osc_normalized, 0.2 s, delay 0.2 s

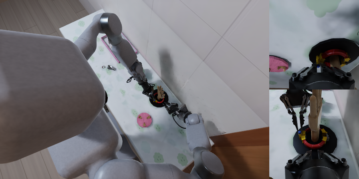R 474 -34 29, -4 72 -69, 100 5 0, 16. L 425 33 37, 12 -70 -70, 99 16 0, 9. Camera 107 -174 1105, 21 31 -93, 83 -56 0

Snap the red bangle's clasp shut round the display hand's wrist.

[0.000, 0.000, 0.000, 0.000, 0.000, 0.000, 0.64, 0.000, 0.000, 0.000, 0.000, 0.000, 0.000, 0.46]
